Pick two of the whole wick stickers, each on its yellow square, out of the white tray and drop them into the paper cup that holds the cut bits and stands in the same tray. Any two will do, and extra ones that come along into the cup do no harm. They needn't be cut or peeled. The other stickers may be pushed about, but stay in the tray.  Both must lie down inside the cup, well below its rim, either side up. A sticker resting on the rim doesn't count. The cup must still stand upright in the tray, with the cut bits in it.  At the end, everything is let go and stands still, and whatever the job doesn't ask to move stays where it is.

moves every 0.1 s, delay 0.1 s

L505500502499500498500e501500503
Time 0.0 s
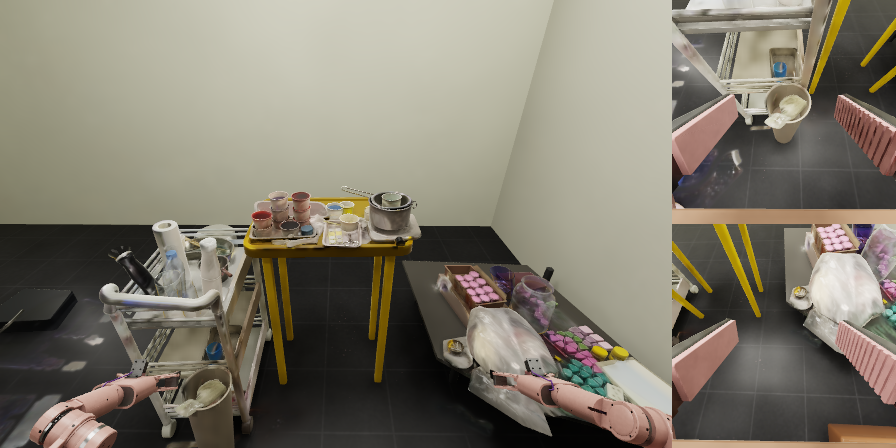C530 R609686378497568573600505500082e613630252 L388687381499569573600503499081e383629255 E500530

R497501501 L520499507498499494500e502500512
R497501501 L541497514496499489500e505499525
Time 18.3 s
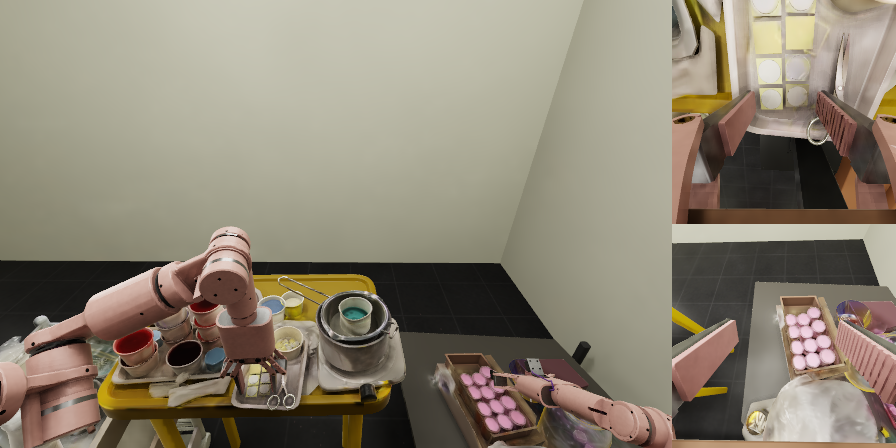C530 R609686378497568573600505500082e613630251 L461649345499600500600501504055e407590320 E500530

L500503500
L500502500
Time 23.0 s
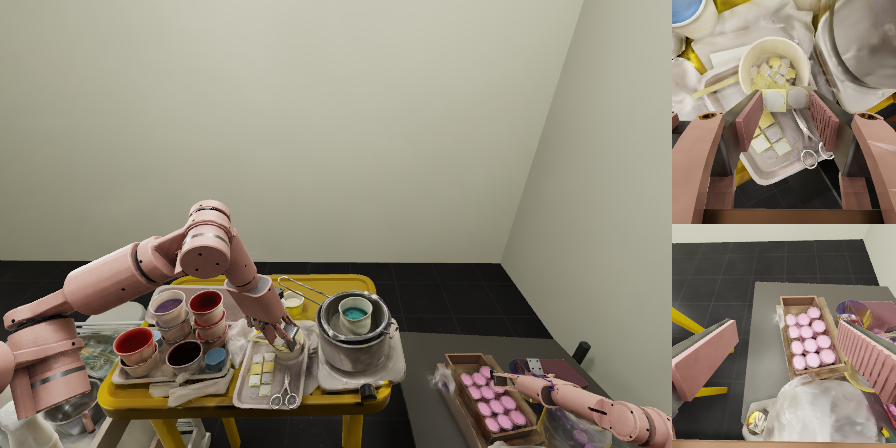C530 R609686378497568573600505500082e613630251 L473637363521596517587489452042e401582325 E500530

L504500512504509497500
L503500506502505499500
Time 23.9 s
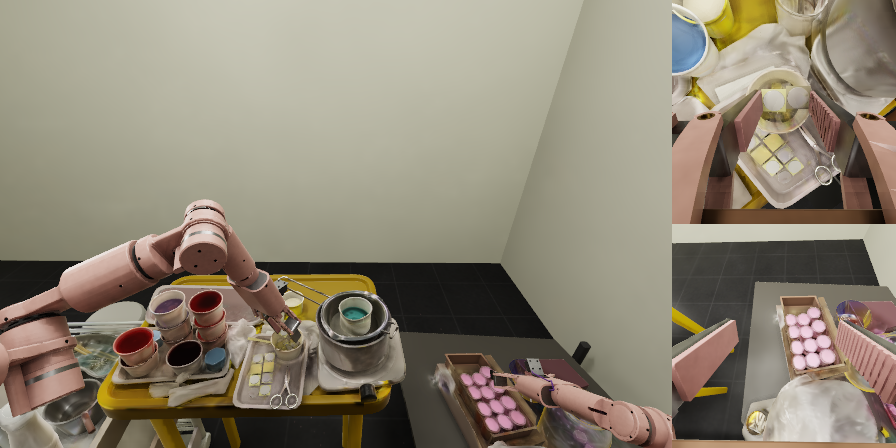C530 R609686378497568573600505500082e613630251 L474637368526595519581489442045e398582325 E500530

hold
hold
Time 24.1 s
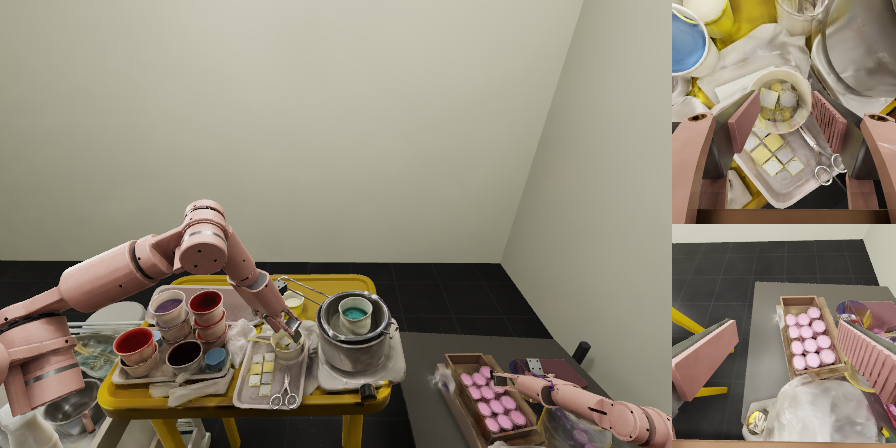C530 R609686378497568573600505500082e613630251 L474637368526595519581489442048e398582325 E500530

hold
L499499500
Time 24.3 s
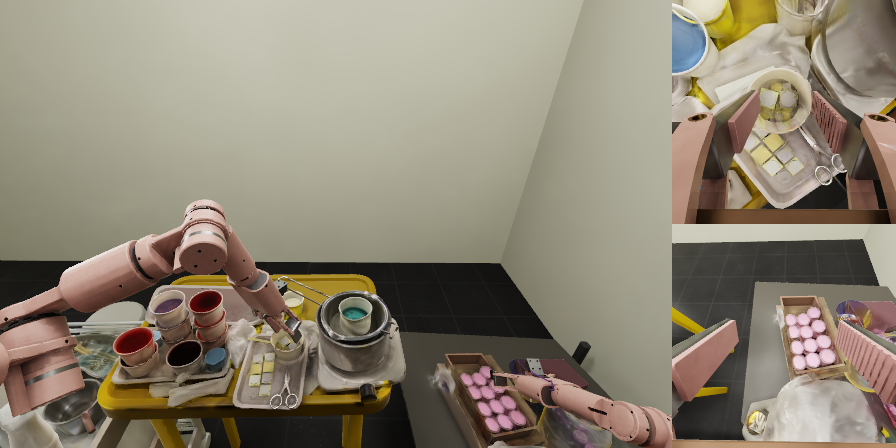C530 R609686378497568573600505500082e613630251 L474637368526595519581489442048e398582325 E500530

L499498499
L498491498
L496485497
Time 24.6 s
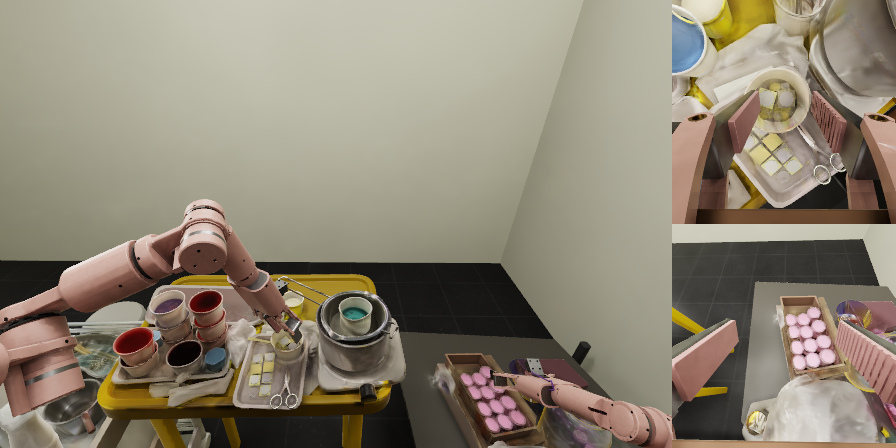C530 R609686378497568573600505500082e613630251 L475636368527594519581489442048e398582325 E500530

L493475496501500500507
L491467494501500500507
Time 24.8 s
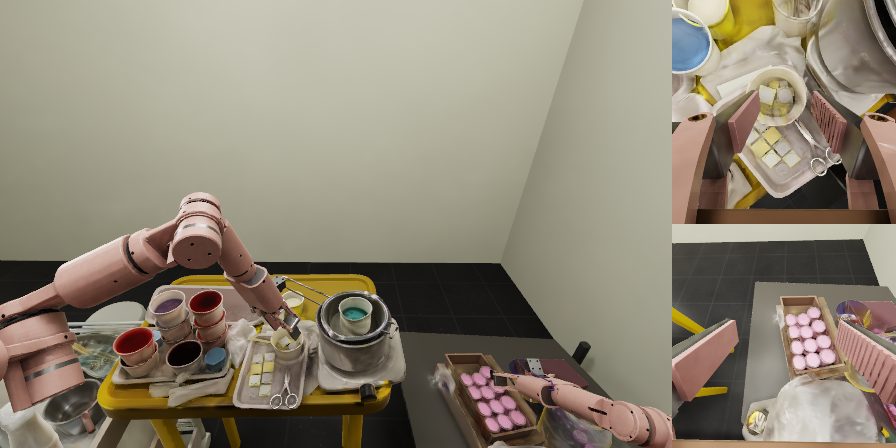C530 R609686378497568573600505500082e613630251 L474633367527595519581489442048e398581326 E500530

L490464494500500499510
L491465494500500499506
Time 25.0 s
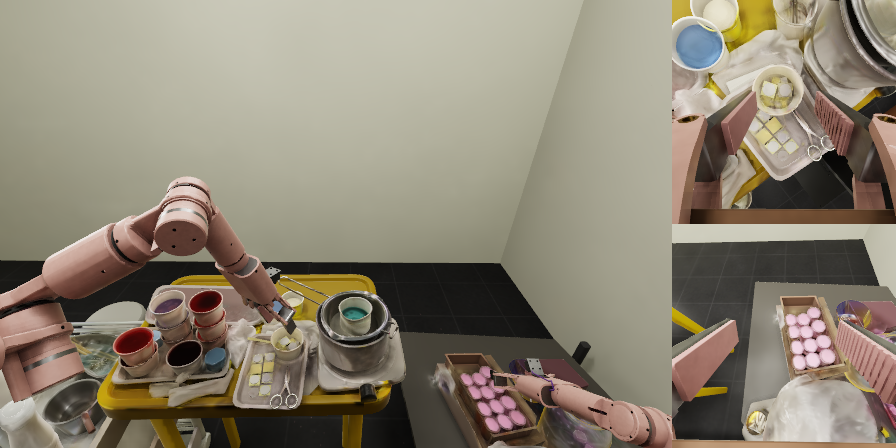C530 R609686378497568573600505500082e613630251 L471625365527594519581489442054e397577327 E500530

L495480497
L499494500
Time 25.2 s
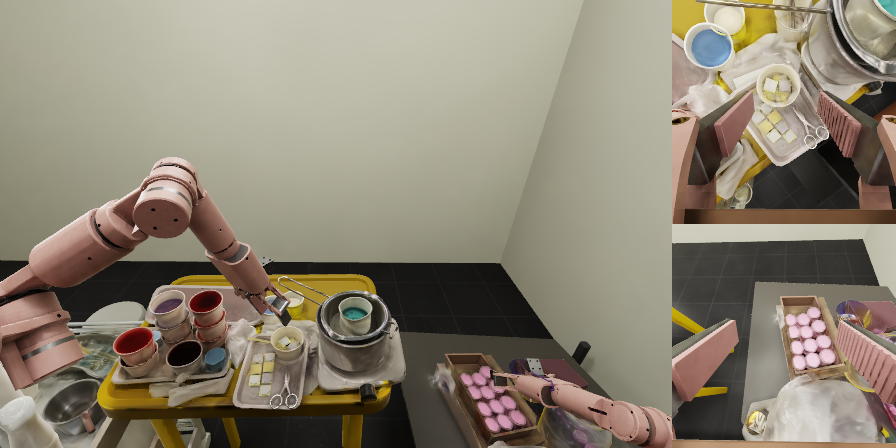C530 R609686378497568573600505500082e613630251 L470618364527594519581489442058e396574328 E500530

hold
hold
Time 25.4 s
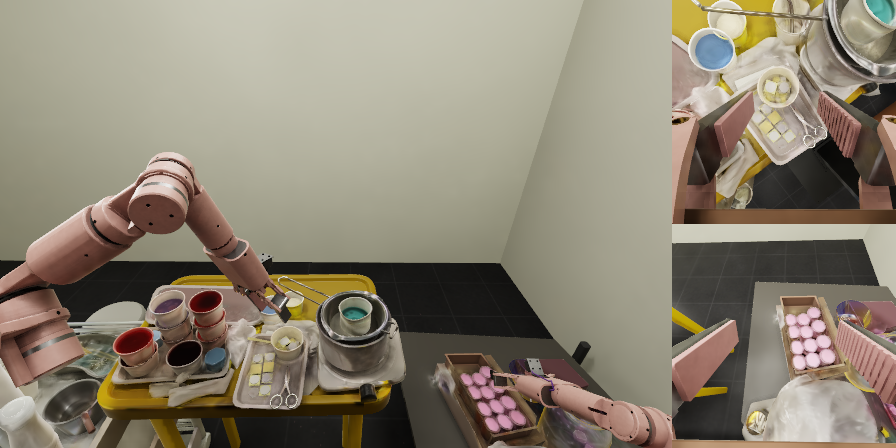C530 R609686378497568573600505500082e613630251 L470617364528594520581489442058e396574328 E500530

hold
hold
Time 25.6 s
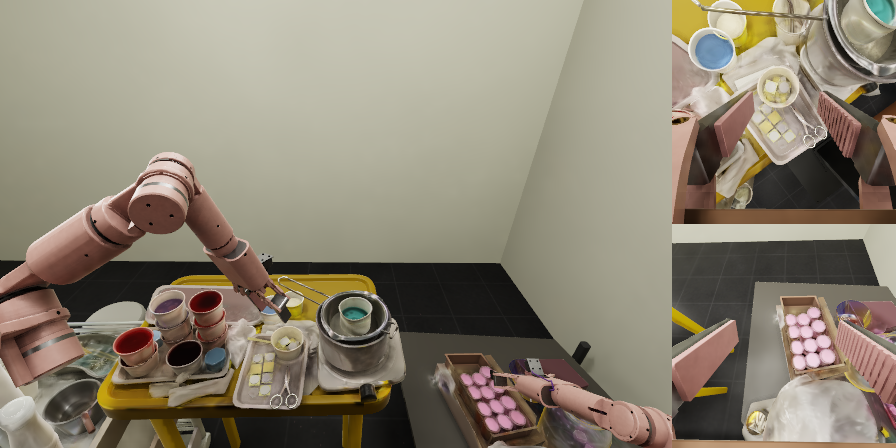C530 R609686378497568573600505500082e613630251 L470617364528594520581489442058e396574328 E500530

hold
hold
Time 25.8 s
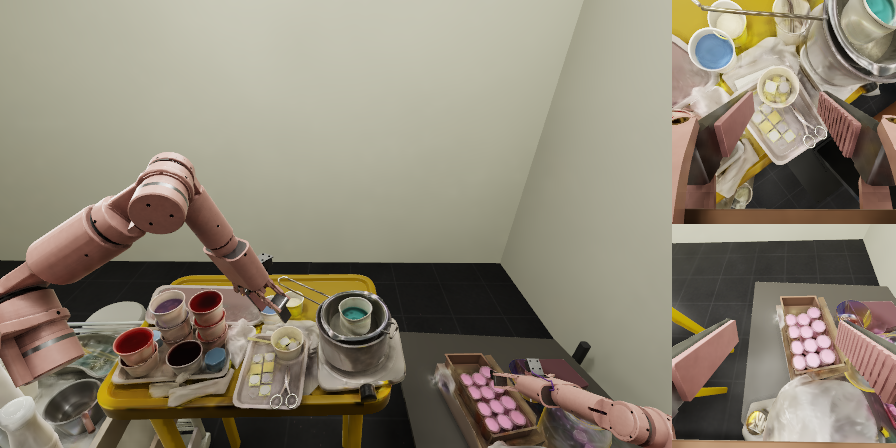C530 R609686378497568573600505500082e613630251 L470617364528594520581489442058e396574328 E500530

hold
hold
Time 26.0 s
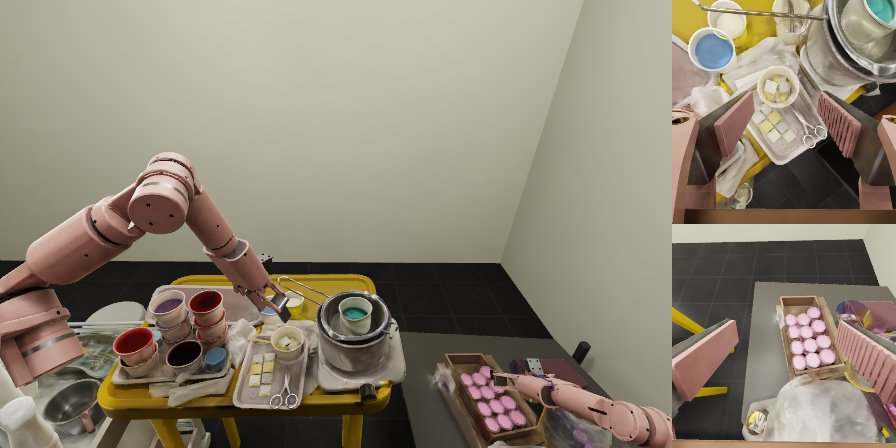C530 R609686378497568573600505500082e613630251 L470617364528594520581489442058e396574328 E500530

hold
hold
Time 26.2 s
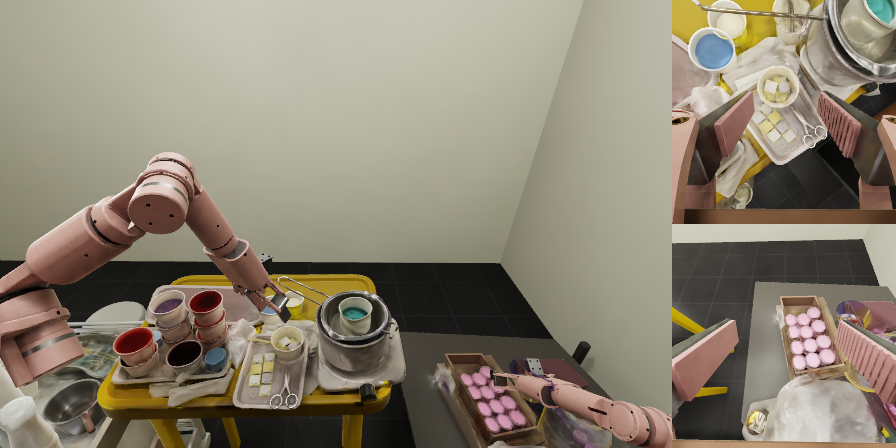C530 R609686378497568573600505500082e613630251 L470617364528594520581489442058e396574328 E500530

hold
hold
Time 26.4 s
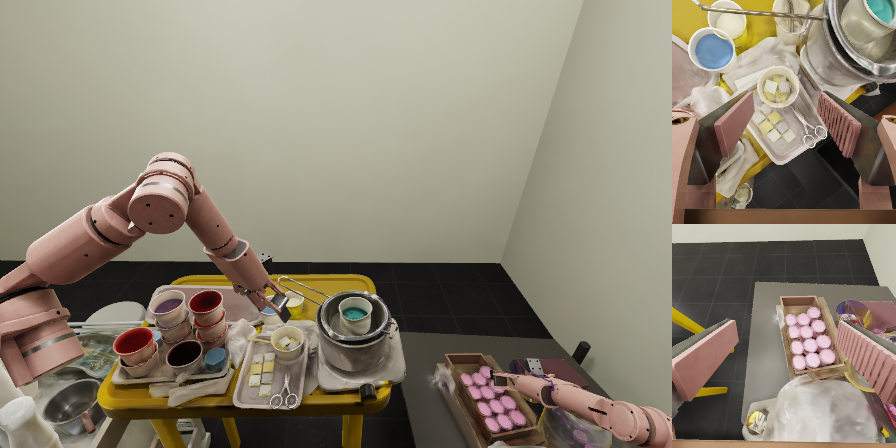C530 R609686378497568573600505500082e613630251 L470617364528594520581489442058e396574328 E500530

done
